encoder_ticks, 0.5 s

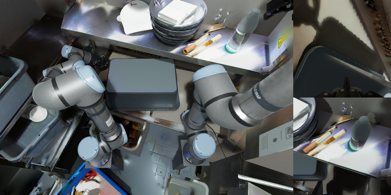R joints 10 -95 18 -18 -63 -78, 282 -431 739, 46 1 -89, -2 -100 -2, 88. L joints -63 -105 -110 -57 48 1, 612 270 155, 30 -60 -74, 34 -66 67, 0. Camera -172 -11 1067, 48 0 -88, -2 -100 -1
2165,972,2255,1843,1330,1165,88,1335,859,801,1397,2594,2058,0

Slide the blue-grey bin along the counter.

2165,972,2255,1843,1330,1165,88,1269,1022,744,1277,2891,1971,0
